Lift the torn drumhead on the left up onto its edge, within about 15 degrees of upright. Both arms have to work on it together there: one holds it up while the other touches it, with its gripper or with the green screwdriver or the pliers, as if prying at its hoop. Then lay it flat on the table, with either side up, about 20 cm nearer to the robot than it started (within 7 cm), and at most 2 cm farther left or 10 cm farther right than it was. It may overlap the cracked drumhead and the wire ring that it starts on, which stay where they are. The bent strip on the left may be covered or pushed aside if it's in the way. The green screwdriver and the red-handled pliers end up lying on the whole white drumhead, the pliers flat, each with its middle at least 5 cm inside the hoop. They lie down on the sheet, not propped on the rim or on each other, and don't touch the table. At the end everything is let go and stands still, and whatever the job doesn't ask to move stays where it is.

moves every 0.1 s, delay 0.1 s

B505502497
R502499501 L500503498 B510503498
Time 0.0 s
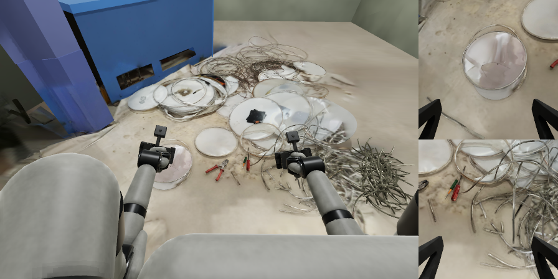C546 R586658382513567573598479502089e576603266 L446654385485565574597525497089e455602268

R502499501 L500503498 B514505498
B517506498
B518507498
B519507498
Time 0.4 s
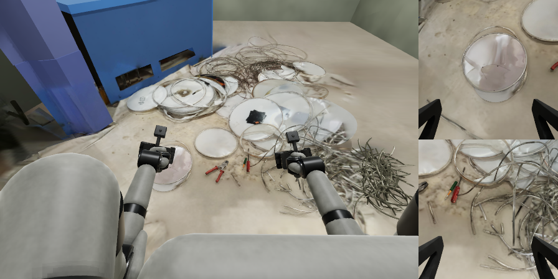C546 R586658382513567573598479502089e576603266 L446654385485565574597525497089e455602268

B519507498
B519507498
B519507498
B519507498
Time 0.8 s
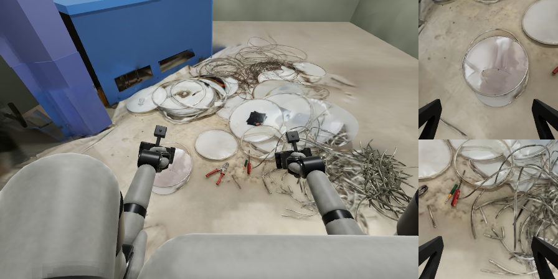C546 R586658382513567573598479502089e576603266 L446654385485565574597525497089e455602268

B518507498
B518507498
B518507498
B519507498
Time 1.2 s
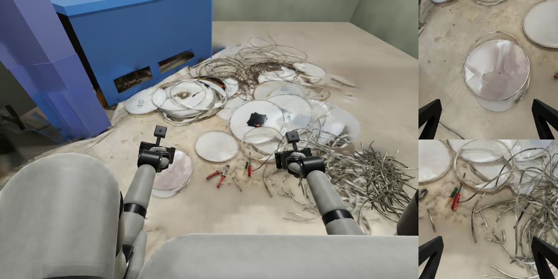C546 R586658382513567573598479502089e576603266 L446654385485565574597525497089e455602268

B519507498
B519507498
B519507498
B518507498
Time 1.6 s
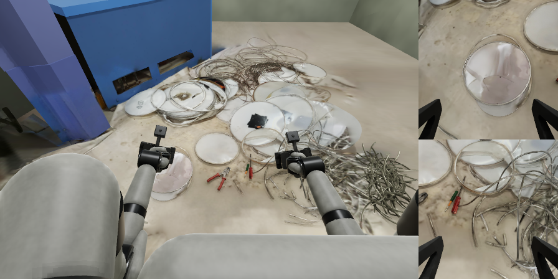C546 R586658382513567573598479502089e576603266 L446654385485565574597525497089e455602268

B518508498
B518508498
B519507498
B519507498
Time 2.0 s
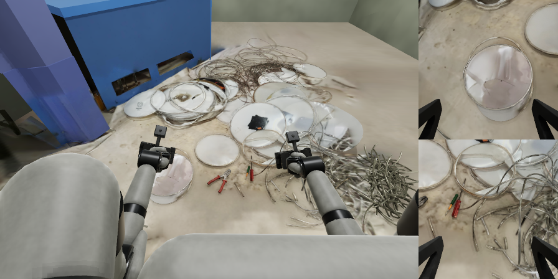C546 R586658382513567573598479502089e576603266 L446654385485565574597525497089e456602268

B519507498
B519507498
B519507498
B519507498
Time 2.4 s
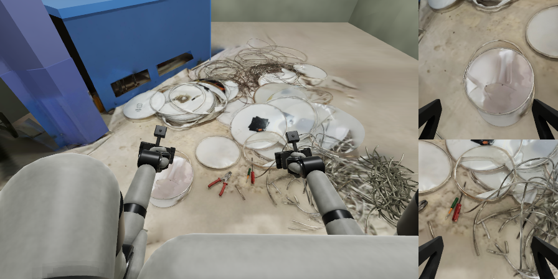C546 R586658382513567573598479502089e576603266 L446654385485565574597525497089e455602268

B518507498
B518507498
B518507498
B519507498
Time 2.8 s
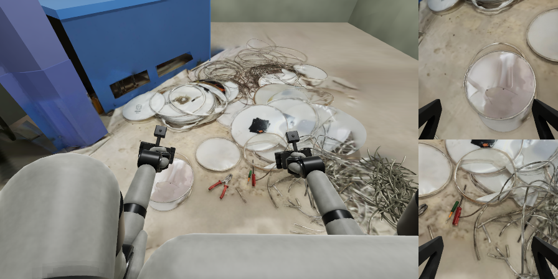C546 R586658382513567573598479502089e576603266 L446654385485565574597525497089e455602268

B519507498
B519507498
B519507498
B518507498
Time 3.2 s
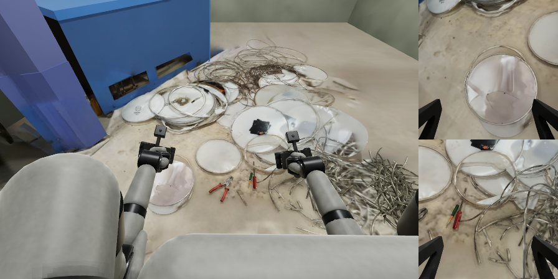C546 R586658382513567573598479502089e576603266 L446654385485565574597525497089e455602268

B518507498
B518507498
B519508498
B519508498
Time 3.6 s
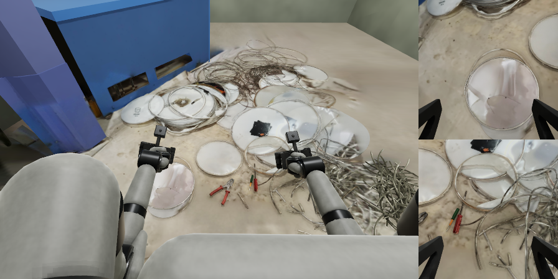C546 R586658382513567573598479502089e576603266 L446654385485565574597525497089e455602268

B519508498
B519507498
B519507498
B518507498
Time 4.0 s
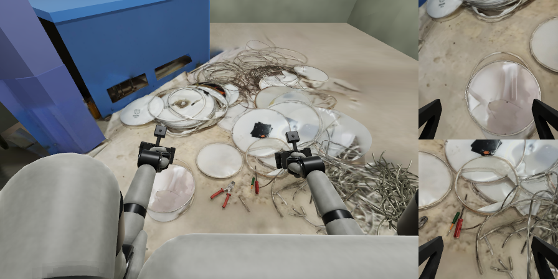C546 R586658382513567573598479502089e576603266 L446654385485565574597525497089e455602268

B518507498
B518507498
B518507498
B519507498
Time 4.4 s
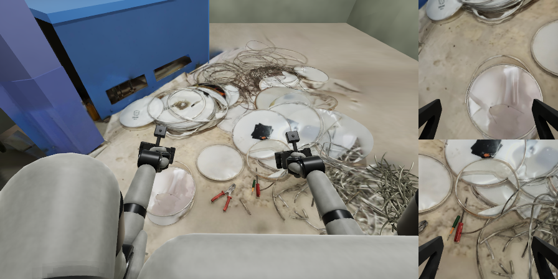C546 R586658382513567573598479502089e576603266 L446654385485565574597525497089e455602268

B519507498
B519507498
B519507498
B519507498
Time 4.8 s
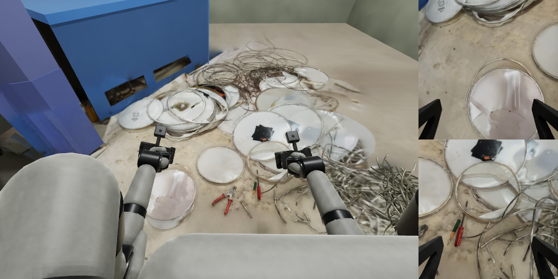C546 R586658382513567573598479502089e576603266 L446654385485565574597525497089e455602268

B518507498
B518507498
B518507498
B519507498
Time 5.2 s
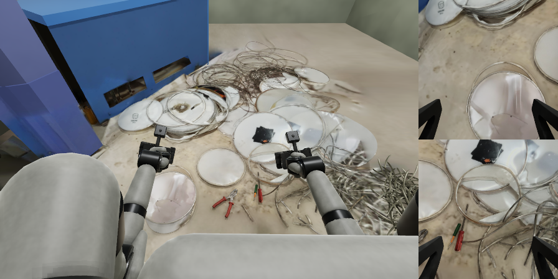C546 R586658382513567573598479502089e576603266 L446654385485565574597525497089e455602268

B519507498
B519507498
B519507498
B518508498
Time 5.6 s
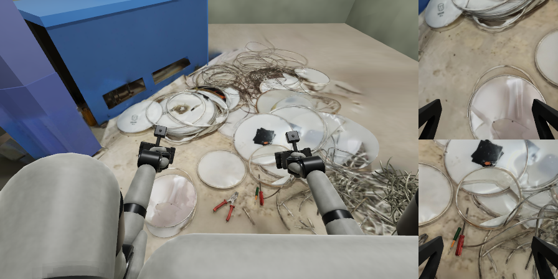C546 R586658382513567573598479502089e576603266 L446654385485565574597525497089e455602268

B518508498
B518508498
B519507498
B519507498
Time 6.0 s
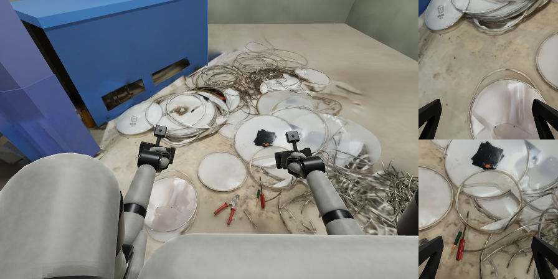C546 R586658382513567573598479502089e576603266 L446654385485565574597525497089e455602268

B519507497
B519507498
B518507498
B518507498
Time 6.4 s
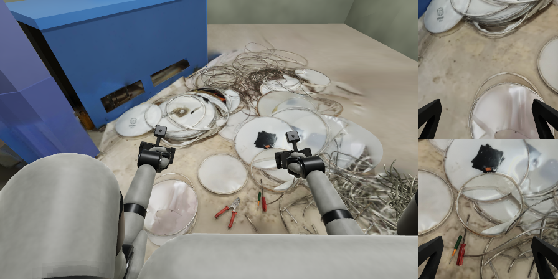C546 R586658382513567573598479502089e576603266 L446654385485565574597525497089e455602268

B518507498
B519507498
B519507498
B519507498
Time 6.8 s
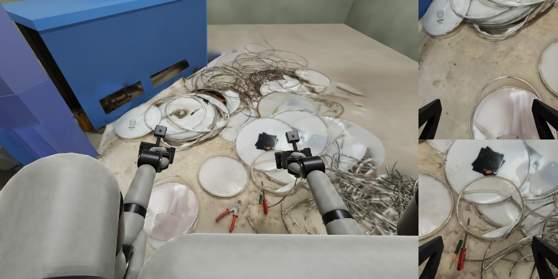C546 R586658382513567573598479502089e576603266 L446654385485565574597525497089e455602268

B519507498
B518507498
B518507498
B514506498
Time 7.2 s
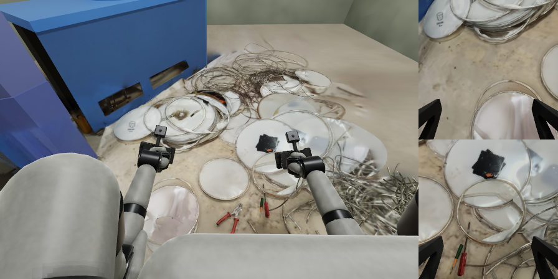C546 R586658382513567573598479502089e576603266 L446654385485565574597525497089e456602268

B509504499
B505503500
hold
hold
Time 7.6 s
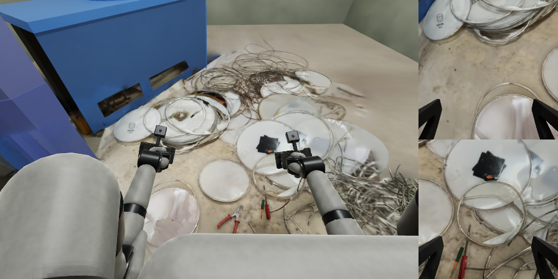C546 R586658382513567573598479502089e576603266 L446654385485565574597525497089e456602268

hold
R497503496499501501500 L507502497499502500500
R494506493497503501500 L514503494498504499500
R488512485494506502478 L529508487496509499491
R482517480492508504478 L539512481494513499491
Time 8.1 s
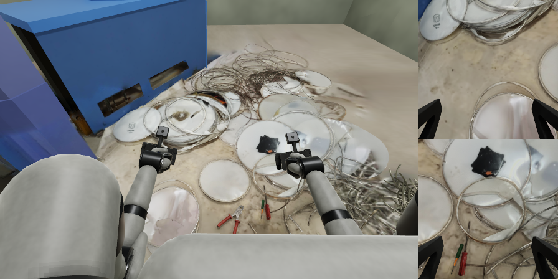C546 R586660380515570570598479500083e574604266 L450654384488566574597525493087e455603267

R474522474489509506468 L550516475491517498487
R471524471488511507480e459510496 L554517471491518498492
R472520475490510507469e455509497 L556515471491519498487
R476518478491510506479 L556516471491519498491
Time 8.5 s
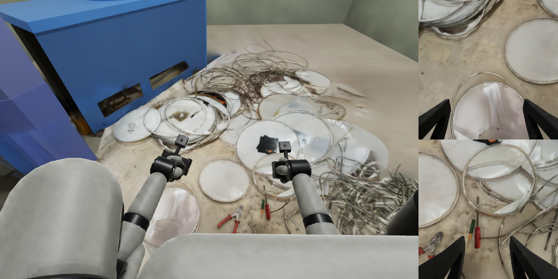C546 R577669370519581556598484489039e564607265 L472660374508574566593519468069e452603263

R484512485494507504490 L554515473491519499487
R493508489496505502500 L554513474492519499492
R497506493497502501500e482500500 L554512476492518498487
R500504495e482500500 L552515475491518499491
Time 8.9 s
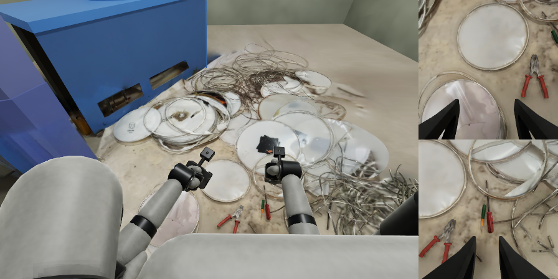C546 R572673365519585548598488482022e555608265 L497667361527581552580510441051e452602264

R496502498 L547514478492516499487
R498499500 L544508483494514498491
R501498500 L530504491497510499500
L520502494498507499500
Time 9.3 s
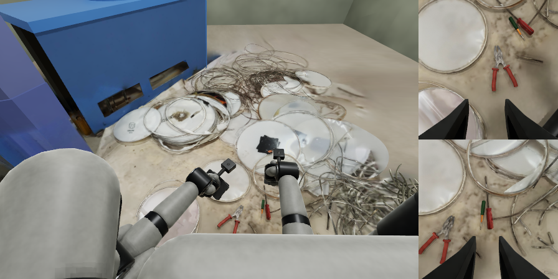C546 R571674364519586547598488482023e551607265 L515673351538586535566501425035e454600268

Re491500500 L508501499499504500500
Re491500500 L503499502
R498501499 L501498503
R499500500 L502499502
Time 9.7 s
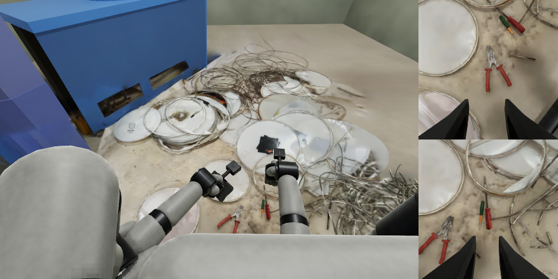C546 R571674364519586547598488482023e549607265 L518674350539586532563500422035e455600270

L502499501
L502499501
L501499501
L501499501
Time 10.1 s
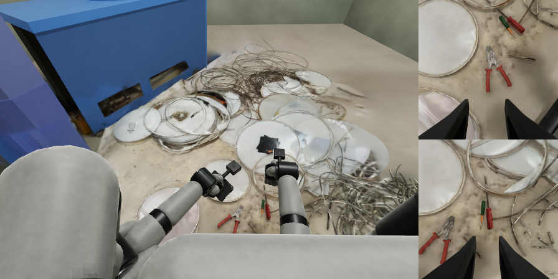C546 R571674364519586547598488482023e549607265 L518674350539586532562500422035e455600270

hold
hold
hold
R500507501e499507501 L500507500e500508500
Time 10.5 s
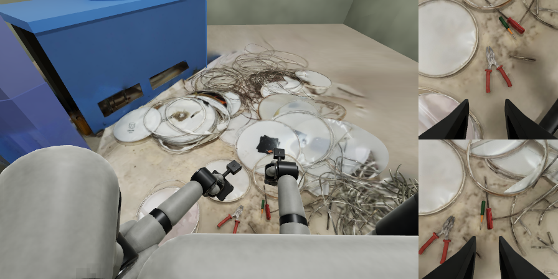C546 R571674364519586547598488482023e549608265 L518674350540586532562500422035e455600270

R500514501e499514501 L500514500e500514500
R500520500e500519501 L500520500e500520500
R501522499e500521500 L500521499e501521500
R501522499e500521500 L500522499e500522500
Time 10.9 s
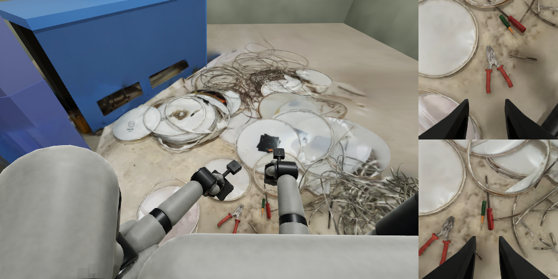C546 R571673364519586547598489482023e549607265 L519674350540586532562500422035e455600270

R501523499e500522500 L500522500e500522500
R501523500e500522500 L500522500e500522499
R501522500e500522500 L500522499e500522499
R501522499e501521500 L500522499e500522499
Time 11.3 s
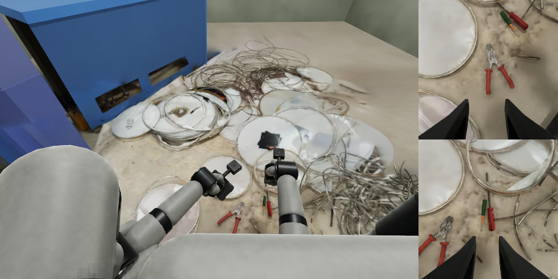C546 R571674364519586547598489482023e548607265 L519673351540586532562500422035e455600270

R501522500e500521500 L499522499e500522499
R501522500e500521500 L500522500e500522500
R501522500e501522500 L500522500e500522500
R501522499e501522500 L500522499e500522499
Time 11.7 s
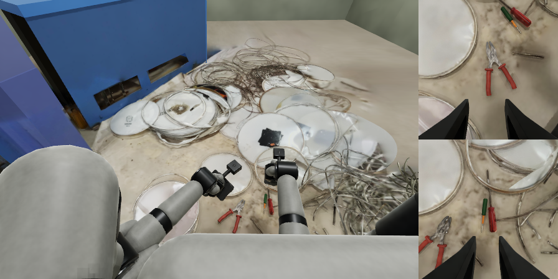C546 R571674364519586547598488482023e548607265 L519673351540586532562500422035e455600270

R501522500e501521500 L499522499e500522499
R501522500e500521501 L499522499e500522499
R501522499e500521500 L499522499e500522500
R500522499e501522500 L499522500e500522500
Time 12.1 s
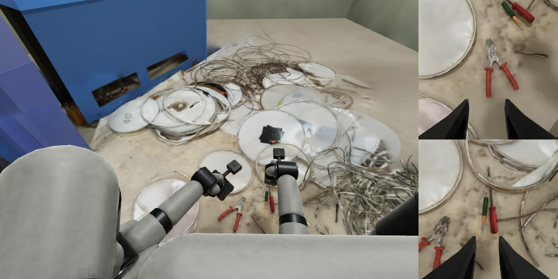C546 R571674364519586547598488482023e548607265 L519673351540586532562500421035e456600270

R501522500e501522500 L499522499e500522500
R501522500e501522501 L499522499e500522499
R501522500e500521501 L499522499e500522499
R501522500e500521501 L499523499e500522500
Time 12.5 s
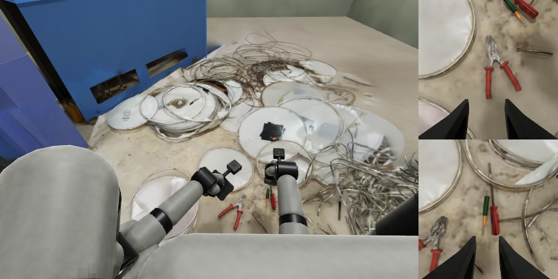C546 R571674364519586547598488482023e548607265 L519673351540586532562500421035e456600270

R501523499e501522500 L499522499e500522500
R500523500e501522501 L499522499e500522500
R500522500e501522501 L499523499e500522499
R501522500e501521501 L499523499e500522499
